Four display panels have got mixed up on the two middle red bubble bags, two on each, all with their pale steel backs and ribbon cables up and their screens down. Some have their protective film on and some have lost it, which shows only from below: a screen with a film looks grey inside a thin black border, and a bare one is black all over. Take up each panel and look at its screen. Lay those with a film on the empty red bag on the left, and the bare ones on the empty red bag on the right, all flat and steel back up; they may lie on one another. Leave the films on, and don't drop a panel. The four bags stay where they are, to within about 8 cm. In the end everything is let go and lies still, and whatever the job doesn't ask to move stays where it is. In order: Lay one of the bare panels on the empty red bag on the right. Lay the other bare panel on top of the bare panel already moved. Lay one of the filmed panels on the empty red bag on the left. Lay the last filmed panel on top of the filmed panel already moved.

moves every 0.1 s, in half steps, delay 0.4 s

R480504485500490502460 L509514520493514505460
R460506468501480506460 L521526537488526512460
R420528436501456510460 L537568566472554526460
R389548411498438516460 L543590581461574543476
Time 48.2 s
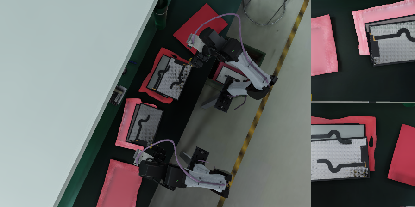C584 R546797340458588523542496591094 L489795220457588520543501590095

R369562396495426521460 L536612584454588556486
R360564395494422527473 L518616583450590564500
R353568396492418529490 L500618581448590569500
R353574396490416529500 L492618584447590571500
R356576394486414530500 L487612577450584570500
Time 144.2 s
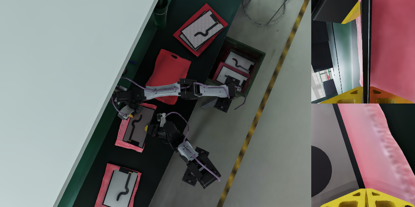C584 R465868267476582448420513558000 L488859253413544520542590486003

R539328653443562516540 L512426502507502495498
R549288651432576523540 L508402501516498498498
R572254617422580535530 L500378498555484500498
R586236593421580545506 L495364495589472499498
R612250536418574549500 L492364487614466494498
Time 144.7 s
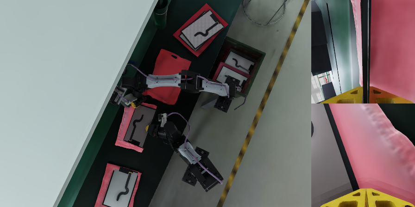C584 R472868283475574438431531566007 L490857252415548522545588483003

R625266490420570553500 L485362478627464490498
R621290449424560554500 L480368471627466488498
R621302431425558556500 L481376467625472486498
R594320437439546556500 L485400476603480489498
R566334451454538556500 L490416482582488494498
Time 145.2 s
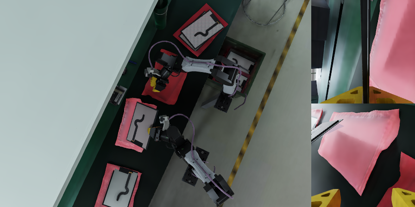C584 R499844303439548438477565573043 L493841251415544530550585515003

R516350490473528551500 L494436497557494500498
R492380513486520542500 L496444501538498503498
R489402521495514536500 L495448503527498508498
R494416515501508533500 L494448499521496511498
R499422510505504533500 L492446497520496513498
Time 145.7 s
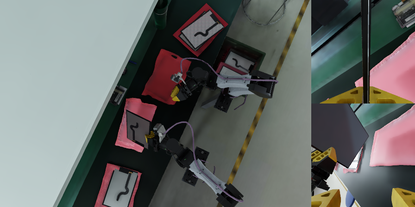C584 R522828288418519446488586549043 L489826245414535537550556565003

R499424508507504533500 L492444497518494515498
R499428506508502531500 L492448497516496514498
R499440504506502525500 L492454499512496512498
R499458504506500517500 L492464501509496509498
R497474504505500511500 L492474501505498507498
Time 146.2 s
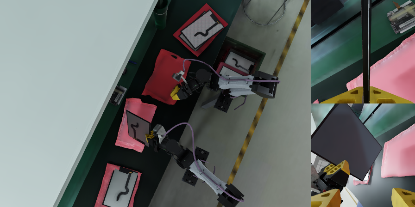C584 R521823290414512451488589544043 L490826246415535540553549569003

R495486503503500507500 L494480499503498505498
R498494502 L494484499
L498492500
hold
R498504500
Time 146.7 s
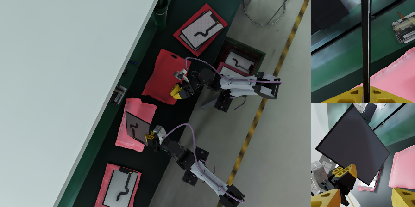C584 R521815290412503452478586546043 L489821245413529541550547573003

R498504500 L500504500
R498504500 L500504500
R500504498 L500504500
R500504498 L500504500
L500504500
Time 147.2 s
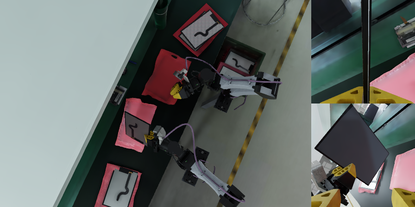C584 R521814290412502452476585547043 L489819245413527540549547573003

R500504498 L500504500
hold
L500504500
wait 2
L493504479492498503498
L484504457483498504498
L468508411465496507498
L461510379450500507498
L457516364438504507498
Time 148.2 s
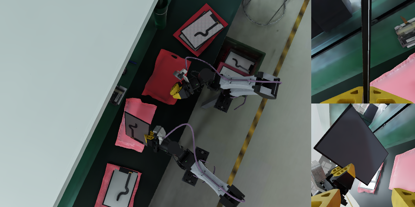C584 R520814290412503452477585547043 L489819245412527540548547574003

L460520369433512504498
L462526383431520500498
L459532389432524496498
L455536392432526494498
L453538392432526494498
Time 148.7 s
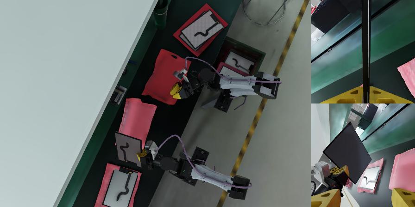C584 R520814290412503452477585547043 L478820219407530520535565567003

L451538390432528496498
L448536387434528499498
L447546391436528499498
L446558399439526499498
L462560438457524502498
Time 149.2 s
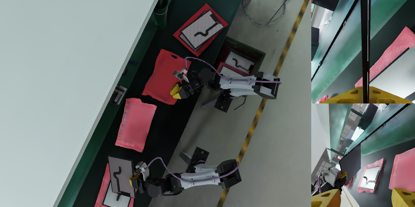C584 R520814290412503452477585547043 L468829187410542504541583537003

L476556472475522505498
L487546504487520508498
L491546517495518509498
L501556524499514504498
L506566525504512501498
